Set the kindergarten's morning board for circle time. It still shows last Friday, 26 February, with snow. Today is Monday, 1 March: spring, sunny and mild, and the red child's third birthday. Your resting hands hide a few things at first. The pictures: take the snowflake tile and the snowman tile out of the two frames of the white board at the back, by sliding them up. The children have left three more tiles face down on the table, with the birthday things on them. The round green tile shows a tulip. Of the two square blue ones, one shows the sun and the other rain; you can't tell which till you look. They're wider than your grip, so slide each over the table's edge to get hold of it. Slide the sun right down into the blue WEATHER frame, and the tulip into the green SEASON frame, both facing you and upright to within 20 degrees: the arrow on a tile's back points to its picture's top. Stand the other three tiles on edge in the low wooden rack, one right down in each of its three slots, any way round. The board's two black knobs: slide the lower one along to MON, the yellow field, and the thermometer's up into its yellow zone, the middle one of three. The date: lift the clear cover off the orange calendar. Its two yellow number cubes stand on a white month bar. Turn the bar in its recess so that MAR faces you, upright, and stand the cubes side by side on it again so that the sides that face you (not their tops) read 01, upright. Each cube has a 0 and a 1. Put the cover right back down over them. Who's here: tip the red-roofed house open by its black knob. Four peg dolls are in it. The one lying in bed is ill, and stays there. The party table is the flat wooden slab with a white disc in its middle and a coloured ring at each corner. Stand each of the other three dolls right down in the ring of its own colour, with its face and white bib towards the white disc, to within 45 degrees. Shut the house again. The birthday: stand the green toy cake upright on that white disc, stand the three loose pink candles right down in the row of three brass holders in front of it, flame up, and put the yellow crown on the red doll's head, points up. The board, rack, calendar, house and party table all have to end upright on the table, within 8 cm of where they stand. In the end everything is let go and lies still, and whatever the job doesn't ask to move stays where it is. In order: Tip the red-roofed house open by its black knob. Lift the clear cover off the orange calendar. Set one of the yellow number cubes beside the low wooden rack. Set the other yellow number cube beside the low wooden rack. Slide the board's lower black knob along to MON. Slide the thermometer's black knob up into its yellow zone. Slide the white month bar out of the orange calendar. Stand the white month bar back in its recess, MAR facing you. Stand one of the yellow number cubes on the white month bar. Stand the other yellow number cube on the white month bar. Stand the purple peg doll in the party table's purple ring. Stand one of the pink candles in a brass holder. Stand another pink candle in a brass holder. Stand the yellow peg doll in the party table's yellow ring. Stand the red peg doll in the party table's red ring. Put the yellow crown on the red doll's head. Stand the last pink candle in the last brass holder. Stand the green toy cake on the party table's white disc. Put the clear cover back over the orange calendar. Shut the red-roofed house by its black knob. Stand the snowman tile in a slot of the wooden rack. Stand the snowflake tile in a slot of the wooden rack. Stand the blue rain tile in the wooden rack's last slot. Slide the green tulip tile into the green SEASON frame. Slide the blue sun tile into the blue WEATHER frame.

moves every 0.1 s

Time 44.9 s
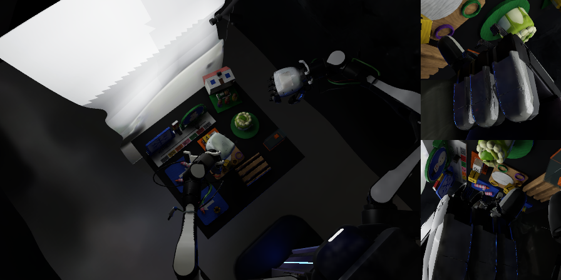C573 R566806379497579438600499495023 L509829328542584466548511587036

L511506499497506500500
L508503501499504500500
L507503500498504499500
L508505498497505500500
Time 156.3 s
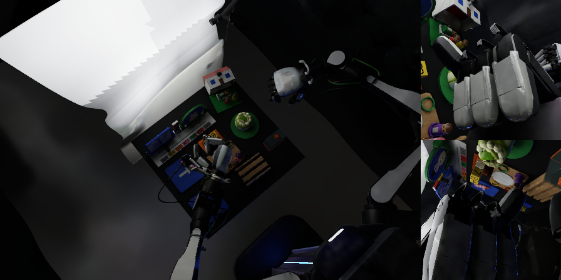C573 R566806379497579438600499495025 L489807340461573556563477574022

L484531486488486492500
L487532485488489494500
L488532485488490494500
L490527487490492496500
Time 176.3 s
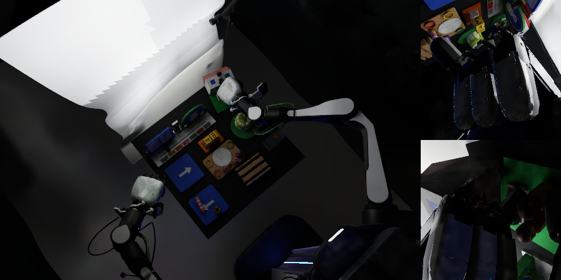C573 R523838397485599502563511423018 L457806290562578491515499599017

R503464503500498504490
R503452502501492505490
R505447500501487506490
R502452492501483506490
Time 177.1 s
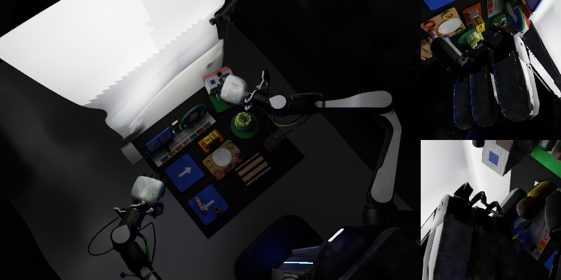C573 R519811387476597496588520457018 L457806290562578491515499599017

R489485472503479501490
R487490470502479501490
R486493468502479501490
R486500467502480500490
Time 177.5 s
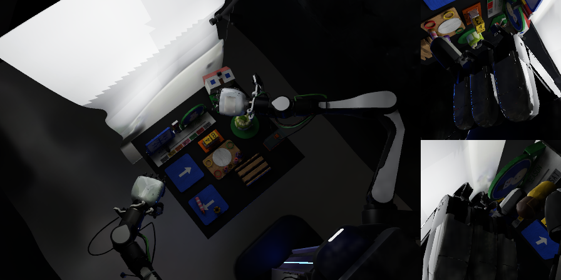C573 R514808375477597492596522484018 L457806290562578491515499599017

R486504465502480499490
R490504475502487499490
R488507473502486499490
R486509469503482499490
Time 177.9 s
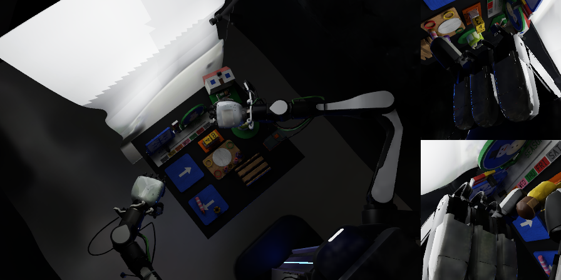C573 R510810365480598492598520506018 L457806290562578491515499599017

R488508474501486499490
R489510473499488499490
R488512472501486499490
R489513472500486498490
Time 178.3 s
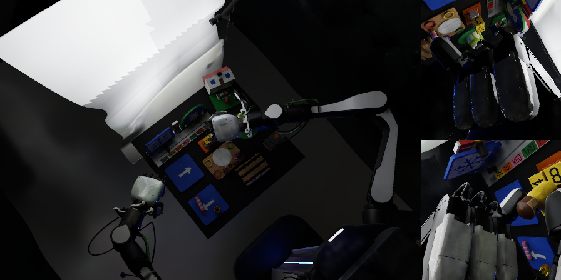C573 R506814355484598490595518524018 L457806290562578491515499599017

R487515469499486498490
R486517469501485499490
R486519467500485498490
R486522466499486497490
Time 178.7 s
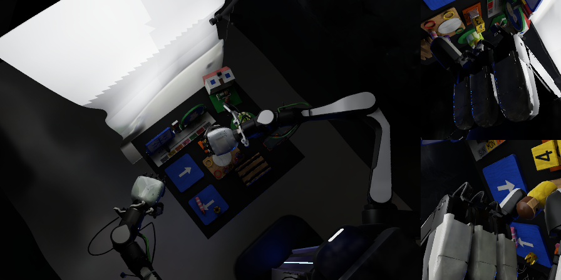C573 R502821344489599487590516541018 L457806290562578491515499599017

R486523468500487498490
R487522471499489498490
R490517475499492498490
R491515481499494499490
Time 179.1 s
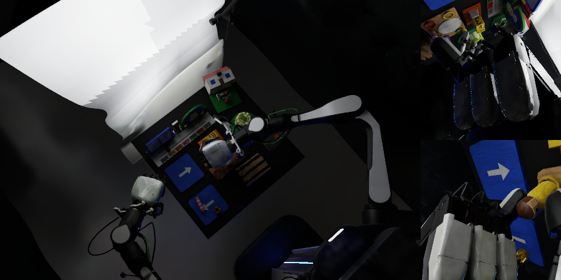C573 R499829335493599486584513552018 L457806290562578491515499599017

R493513486499496499490
R495512489499497499490
R495509491
R496507492499498499490
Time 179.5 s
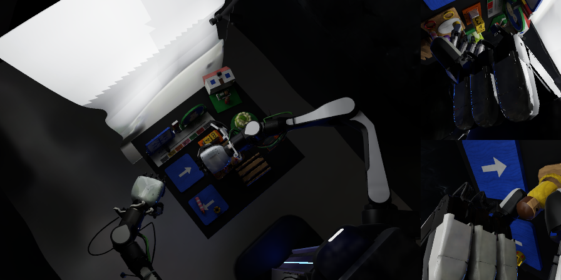C573 R497833332495599485583513555018 L457806290562578491515499599017

R496506493
R496506494500498500490
R497505495
R498505496
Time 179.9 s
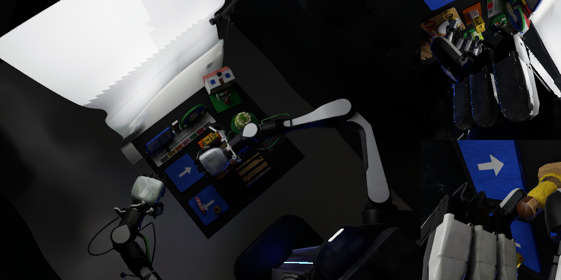C573 R497836330496599484582512556018 L457806290562578491515499599017

R498504498
R499503499
hold
R498499499
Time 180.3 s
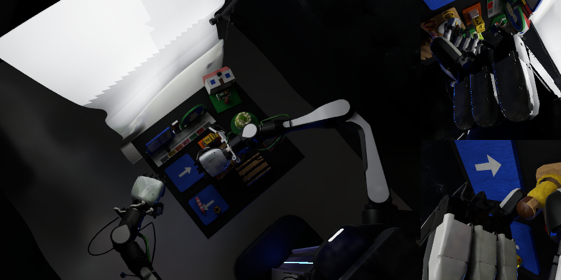C573 R497837330496599484582512556018 L457806290562578491515499599017

R498498499
R498498500
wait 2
R500501499
R500502499
R500504499
R500505499
R500506499
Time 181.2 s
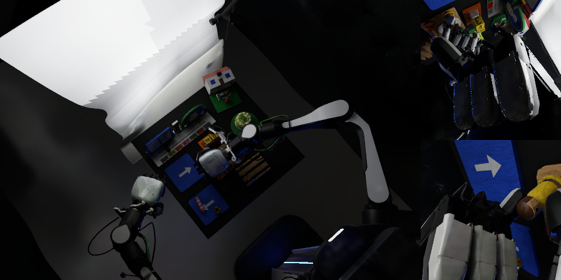C573 R496838330496599484582512557018 L457806290562578491515499599017

R500505500
R500504500
R500504500
R500504499
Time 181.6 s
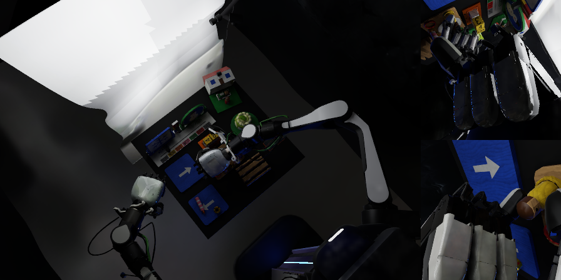C573 R496839330496599484582513556018 L457806290562578491515499599017

R501503499
hold
hold
R500501500499499500514
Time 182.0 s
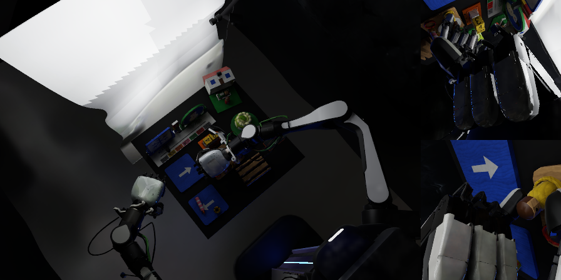C573 R496840330496599484581513557018 L457806290562578491515499599017

R500500500499500500511
R500501500500500499507
hold
hold
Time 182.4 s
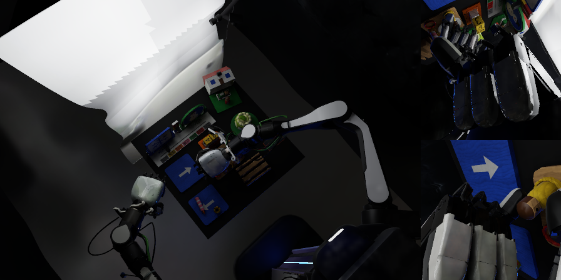C573 R496840330496599484581513557019 L457806290562578491515499599017

hold
R500495501
R500489502500501500500
R500477504
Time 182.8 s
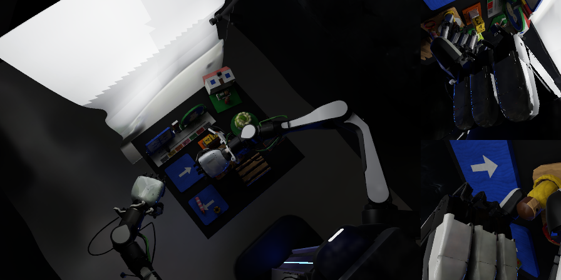C573 R496838329498599483582512556019 L457806290562578491515499599017

R500468503
R501465512501504503500
R505467519502508503500
R512479530501515501500
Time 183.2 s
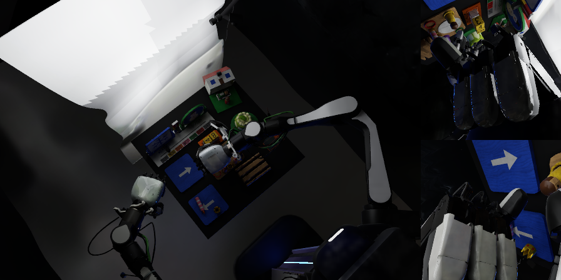C573 R497827332495598483585513551019 L457806290562578491515499599017

R517489538501519501500
R513495528500513500500
R513498528500513499500
R513498533501517499500
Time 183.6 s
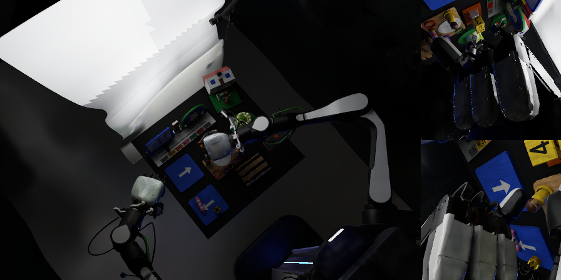C573 R502825343492598485594513532019 L457806290562578491515499599017

R514499536502520498500
R514499540502521498500
R509498541503521499500
R506497540502520499500
